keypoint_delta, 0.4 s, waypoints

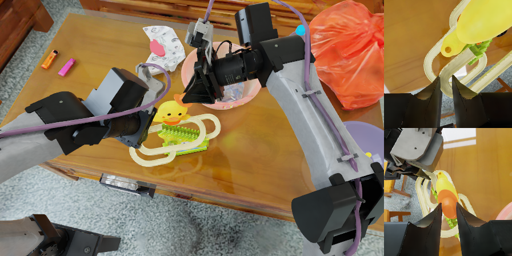R -14 463 304, -92 39 1, 12 25 96, 21. L -129 548 242, 27 85 44, 85 0 -52, 17. Camera 705, 0 90 43, 100 0 0

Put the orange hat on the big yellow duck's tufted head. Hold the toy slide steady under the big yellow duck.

R496512498501502506499498494 L500500500494500503506500496
